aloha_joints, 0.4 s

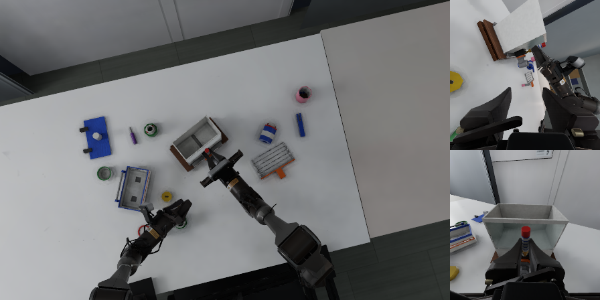R joints 35 110 -47 6 -42 -4, 438 -50 127, 85 43 -29, 46 -89 1, 13. L joints -20 100 -23 43 -61 -84, 299 64 115, 54 -79 -29, -17 -44 88, 60. Camera 237 -64 1499, 15 -3 -99, -22 -98 0
[-0.353, 1.750, -0.407, 0.747, -1.058, -1.465, 0.60, 0.616, 1.914, -0.827, 0.106, -0.729, -0.061, 0.13]

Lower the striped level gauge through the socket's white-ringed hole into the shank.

[-0.353, 1.750, -0.407, 0.748, -1.058, -1.465, 0.60, 0.619, 1.917, -0.839, 0.113, -0.725, -0.063, 0.08]
